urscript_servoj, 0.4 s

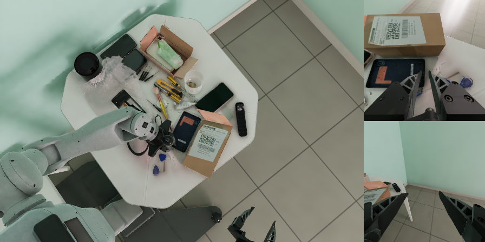R joints -107 -82 117 -113 2 22 41, 458 -301 196, 93 25 -28, 26 -96 2, 82. L joints 91 -70 -75 -103 34 40 -69, 373 75 38, 23 -48 -85, -90 -44 0, 22. Camera 333 -39 1216, 11 14 -98, 79 -61 0
servoj([-1.8622, -1.4338, 2.0478, -1.9709, 0.0290, 0.3814, 0.7193]) # right
rq_move(0) # right
servoj([1.5857, -1.2300, -1.3148, -1.8005, 0.5881, 0.7061, -1.2078]) # left
rq_move(188) # left

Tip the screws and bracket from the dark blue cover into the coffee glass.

servoj([1.5783, -1.2470, -1.3038, -1.7728, 0.5918, 0.6933, -1.1904]) # left
rq_move(189) # left
